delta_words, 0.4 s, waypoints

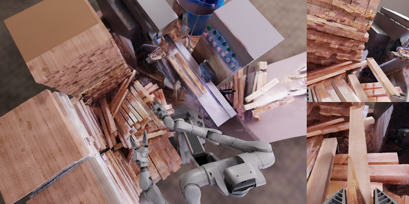R -1 1227 233, -41 63 66, 78 -13 61, 34. L -115 1062 -49, -22 33 92, 88 -33 33, 119. Camera 1208, 0 98 18, 100 0 0

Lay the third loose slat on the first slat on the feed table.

R right 108 up 79 away 75 tipnear 3 cw 3 tipleft 4 close 34 L right 0 tipaway 0 close 1
